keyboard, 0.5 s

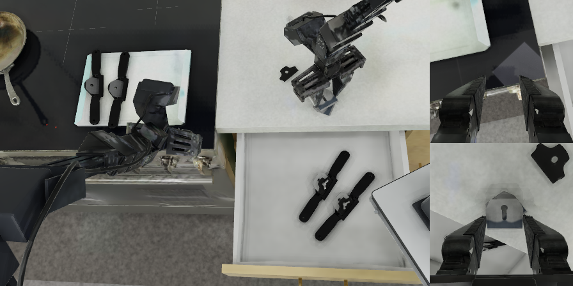R 115 817 410, 0 100 -1, 88 0 47, 44. L -200 782 327, 13 86 50, 97 0 -25, 39. Camera 850, -15 92 36, 99 16 0

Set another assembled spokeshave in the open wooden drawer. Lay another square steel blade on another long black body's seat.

R> x4 L> a50 r2 w28 i4 q4 l1
